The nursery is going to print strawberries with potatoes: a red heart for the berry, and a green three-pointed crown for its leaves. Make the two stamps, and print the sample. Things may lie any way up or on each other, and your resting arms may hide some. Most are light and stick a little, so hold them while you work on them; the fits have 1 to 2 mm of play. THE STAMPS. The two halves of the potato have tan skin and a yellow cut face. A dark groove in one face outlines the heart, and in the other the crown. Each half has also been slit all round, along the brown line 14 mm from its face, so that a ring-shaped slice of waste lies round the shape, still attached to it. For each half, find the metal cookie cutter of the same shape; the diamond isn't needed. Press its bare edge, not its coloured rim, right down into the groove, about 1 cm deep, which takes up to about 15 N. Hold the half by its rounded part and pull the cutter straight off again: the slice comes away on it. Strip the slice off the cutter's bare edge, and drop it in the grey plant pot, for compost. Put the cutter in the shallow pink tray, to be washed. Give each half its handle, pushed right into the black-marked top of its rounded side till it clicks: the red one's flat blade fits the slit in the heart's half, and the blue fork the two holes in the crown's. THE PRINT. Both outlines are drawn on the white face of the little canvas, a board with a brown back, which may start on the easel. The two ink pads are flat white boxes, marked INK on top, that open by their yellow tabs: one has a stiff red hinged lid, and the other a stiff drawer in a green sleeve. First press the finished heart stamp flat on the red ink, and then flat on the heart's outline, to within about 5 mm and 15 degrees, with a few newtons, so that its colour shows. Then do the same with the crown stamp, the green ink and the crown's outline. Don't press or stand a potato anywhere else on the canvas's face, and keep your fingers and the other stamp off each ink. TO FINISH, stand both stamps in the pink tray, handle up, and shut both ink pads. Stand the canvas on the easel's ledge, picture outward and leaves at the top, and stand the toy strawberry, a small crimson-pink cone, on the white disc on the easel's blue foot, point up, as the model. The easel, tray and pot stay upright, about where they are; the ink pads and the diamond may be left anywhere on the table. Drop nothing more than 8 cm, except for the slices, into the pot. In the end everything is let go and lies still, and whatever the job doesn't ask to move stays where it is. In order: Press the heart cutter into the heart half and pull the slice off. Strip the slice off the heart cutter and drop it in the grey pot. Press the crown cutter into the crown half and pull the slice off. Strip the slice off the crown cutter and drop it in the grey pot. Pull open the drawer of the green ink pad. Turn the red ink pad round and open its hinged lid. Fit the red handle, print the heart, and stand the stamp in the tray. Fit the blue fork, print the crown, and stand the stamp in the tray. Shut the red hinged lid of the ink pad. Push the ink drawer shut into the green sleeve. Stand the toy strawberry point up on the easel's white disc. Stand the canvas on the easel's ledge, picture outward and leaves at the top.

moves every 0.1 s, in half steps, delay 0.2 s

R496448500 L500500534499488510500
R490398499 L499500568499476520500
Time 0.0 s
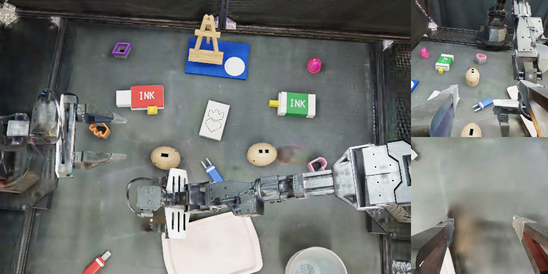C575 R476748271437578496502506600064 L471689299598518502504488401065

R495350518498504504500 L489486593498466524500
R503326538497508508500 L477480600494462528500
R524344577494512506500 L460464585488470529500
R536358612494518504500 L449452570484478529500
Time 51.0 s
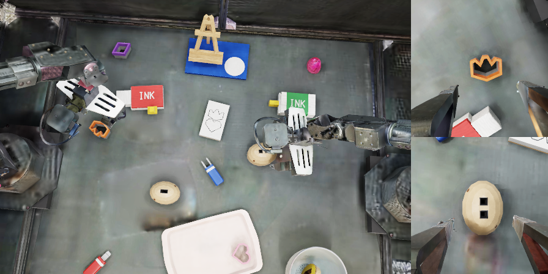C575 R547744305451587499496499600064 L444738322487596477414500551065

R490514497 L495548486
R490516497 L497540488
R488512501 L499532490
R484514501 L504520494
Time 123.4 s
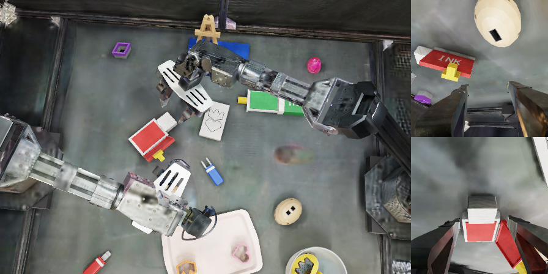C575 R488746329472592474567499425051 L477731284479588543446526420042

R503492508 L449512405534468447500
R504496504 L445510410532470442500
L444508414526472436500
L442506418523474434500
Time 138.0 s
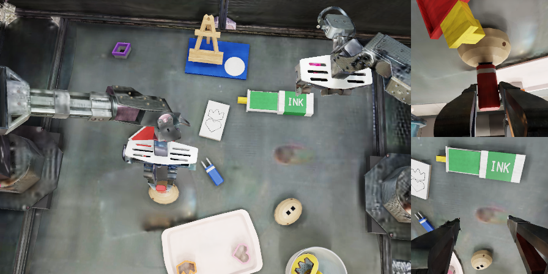C575 R564711330479598506598521502051 L483736281495587451599500489022

L494520504502502504490
L494522506
L493524509502500506490
L495524508504502506490
L495522508
L495522508
L494522506
L495522508
L494522506
L495522508
L495522508
L495522508
L491528509504502506490
L489534511505502508490
L489534509505502508490
L489532511505502508490
L489532511505502508490
L489532511505502508490
L489532511505502508490
L489532509505502508490
L489532511505502508490
L489532511505502508490
L491532511504502506490
L491532509504502506490
L498508504502502502490
L510482501500500496490
L504446506500498498490
L501412510500494500490
L506386532500484498490
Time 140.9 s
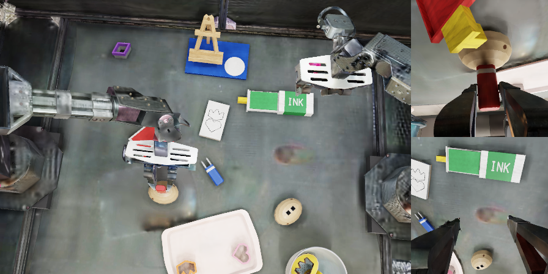C575 R564711330479598506598521502051 L482738281494587451599501489022

L512382551500474496490
L509382568500464496490
L503384572502462496490
L492402581500454496490
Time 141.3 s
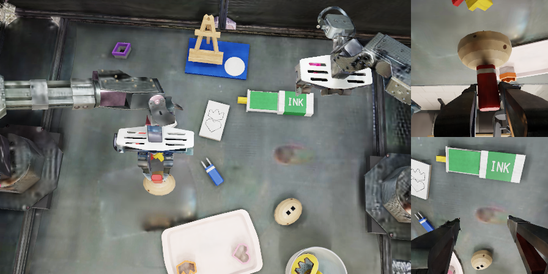C575 R564711330479598506598521502051 L482722284496587451600503497022

L484420591500448496490
L483478595500444496490
L480530592498444496490
L479572578498450498490
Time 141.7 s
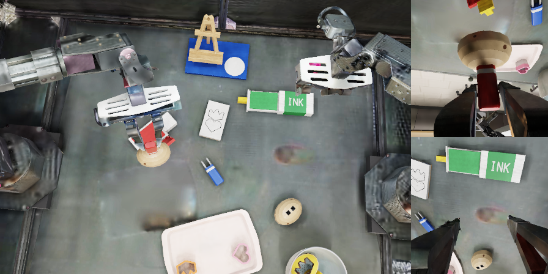C575 R564711330479598506598521502051 L479704300513587452596502529022

L477586568498456498490
L478584552500464500490
L477580542500470500490
L486562527500482500490
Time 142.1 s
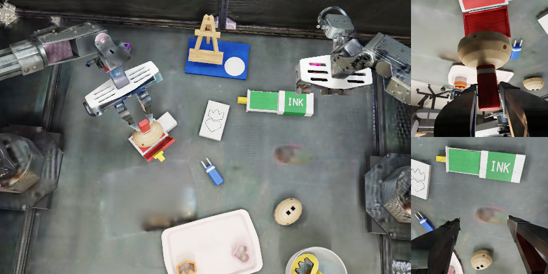C575 R564711330479598506598521502051 L474716312526587458583502556022

L495550516500492500490
L501544508
L500546506500496500490
L500532506
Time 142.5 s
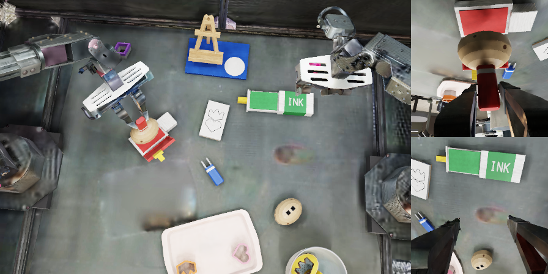C575 R564711330479598506598521502051 L472725316531587461577501563022

L502518506
L502510506
L500510506
L502508506
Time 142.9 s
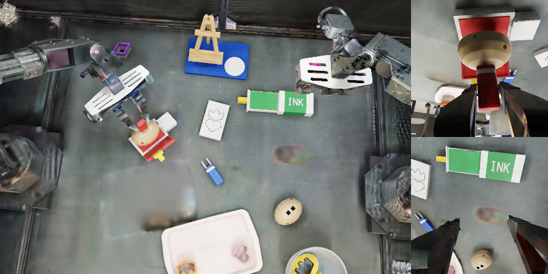C575 R564711330479598506598521502051 L472729316531587462576501564022

L502508506
L500504502
hold
hold
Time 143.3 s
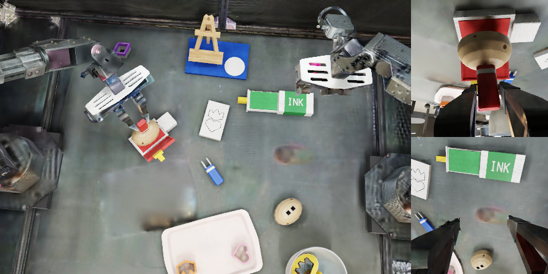C575 R564711330479598506598521502051 L472730316531587461576501565022

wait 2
L500506502
L502512500
L500510500
L500514500
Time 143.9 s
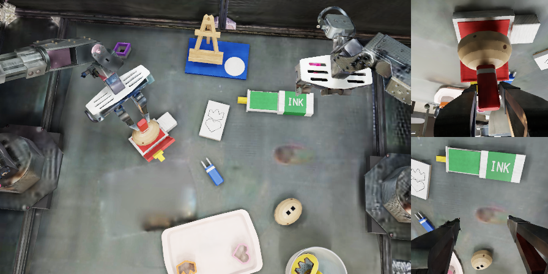C575 R564711330479598506598521502051 L472731317531587461576501565022

L500516498
L498516498
L496512498498500502490
L492512497
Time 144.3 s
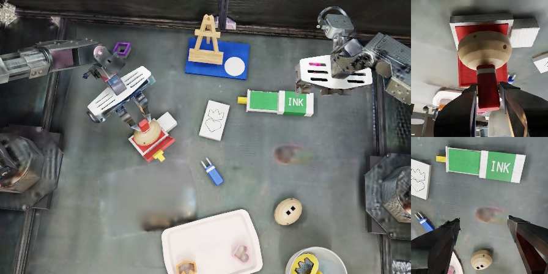C575 R564711330479598506598521502051 L472733317531587462576501565022

L492510497
L492510497
L494506496
L492508495
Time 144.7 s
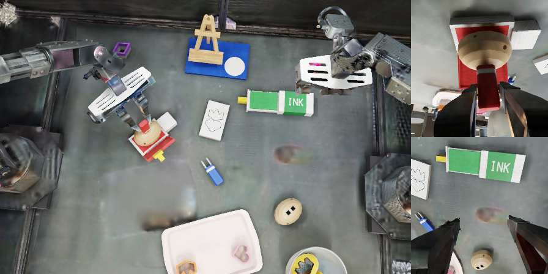C575 R564711330479598506598521502051 L472734317532586461576501565022

L492508497
L494508496
L494508496
L494508496
L500496502500502500490
L507484508500500496490
L502446506502504498490
L498410500504508500490
L500424500514524495490
L506456500519540491490
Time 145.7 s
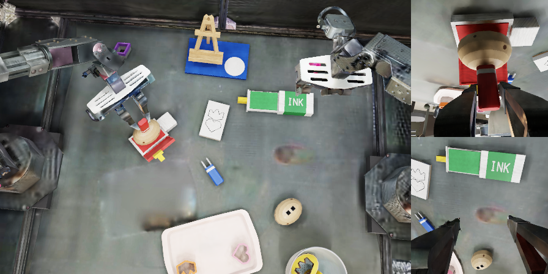C575 R564711330479598506598521502051 L472730317531586460577502564022

L510482499523548488490
L510490499523550490490
L512496499523550490490
L512496501523550490490
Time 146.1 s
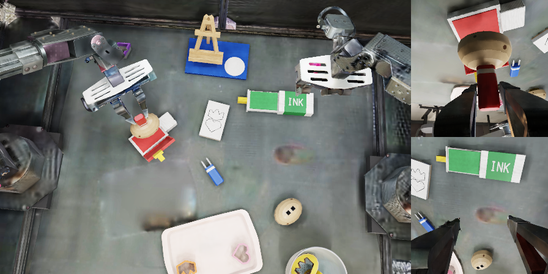C575 R564711330479598506598521502051 L471723318526589463589492545022

L514496501521550490490
L514496503521548490490
L514496505522548492490
L514494505520548493490
